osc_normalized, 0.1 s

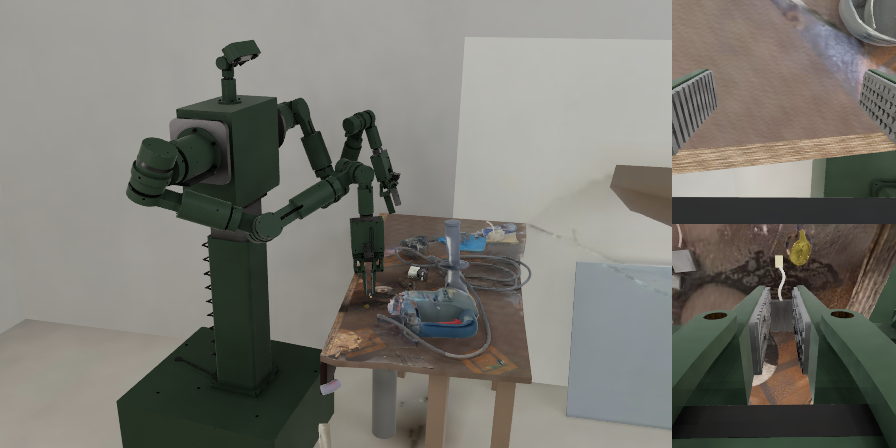R 463 -67 44, 5 3 -100, -92 -39 -6, 14. L 405 438 118, 32 0 -95, 4 -100 2, 85. Camera 943 -1678 857, -32 88 -34, 94 34 0

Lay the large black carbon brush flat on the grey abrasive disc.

[0.005, 0.041, -0.005, 0.005, -0.005, 0.025, 0.78, 0.000, 0.000, 0.000, 0.000, 0.000, 0.000, -1.00]
